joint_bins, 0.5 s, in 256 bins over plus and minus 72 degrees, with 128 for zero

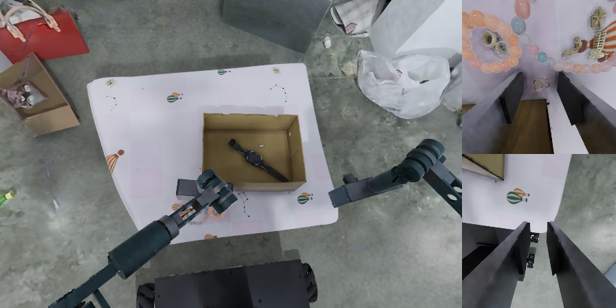R joints -71 58 53 -95 36 91 24, 391 -314 131, 1 0 -100, 17 -99 0, 18. L joints -113 -107 148 -41 -11 66 136, 449 85 14, 3 0 -100, 19 98 0, 39. Camera 266 119 919, 34 -14 -93, -11 -99 11

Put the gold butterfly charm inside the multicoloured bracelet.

128 128 128 128 128 128 128 53 128 126 128 131 128 128 128 123
